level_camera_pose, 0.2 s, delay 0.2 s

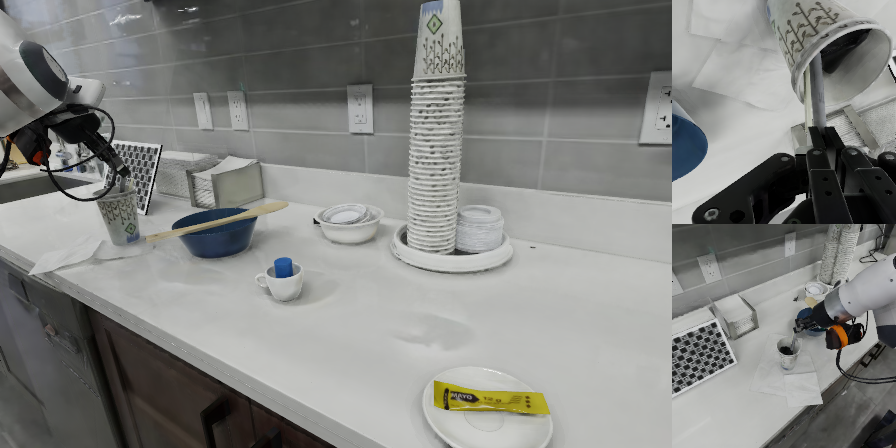R -473 159 867, 17 80 58, -68 -33 65, 8. Camera 336, -2 34 94, 100 6 0
R382540467517580558432467565008

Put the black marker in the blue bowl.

R386518463519580557431469566000
